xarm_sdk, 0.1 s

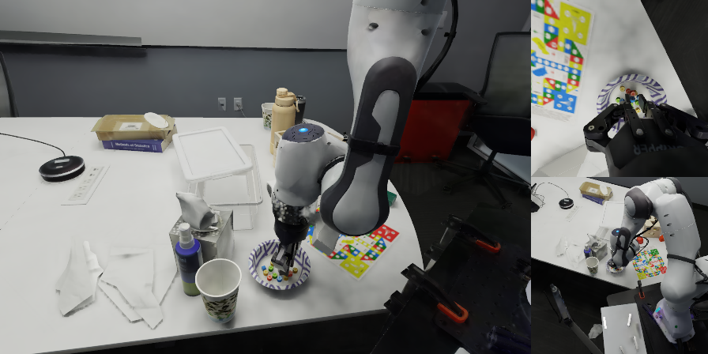R 437 154 40, 0 0 -100, -32 95 0, 25. Camera 167 515 590, 58 -59 -56, -70 -72 4
arm.set_servo_cartesian([437.0, 154.4, 39.8, 179.9, -0.2, -161.5])
arm.set_gripper_position(241)

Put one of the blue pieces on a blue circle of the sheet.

arm.set_servo_cartesian([436.1, 153.5, 35.4, 180.1, -0.3, -161.6])
arm.set_gripper_position(242)
